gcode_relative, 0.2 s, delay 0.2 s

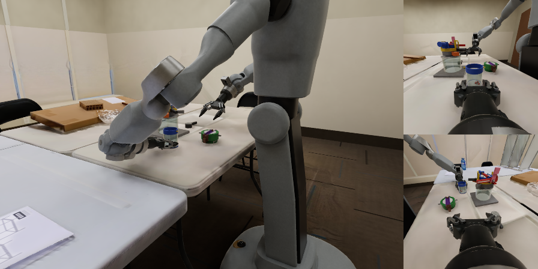R 394 -156 66, 21 81 -55, 96 -27 -1, 99. L 401 133 18, -2 -97 -26, -100 3 0, 61. Camera -246 975 371, 49 -82 -29, -86 -51 0

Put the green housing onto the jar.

T1 G91 G1 X-18.1 Y17.3 Z-0.9 A-4.8 B1.5 C-1.4 S100.2
T2 G91 G1 X0.0 Y0.0 Z0.0 A0.0 B0.0 C0.0 S20.1
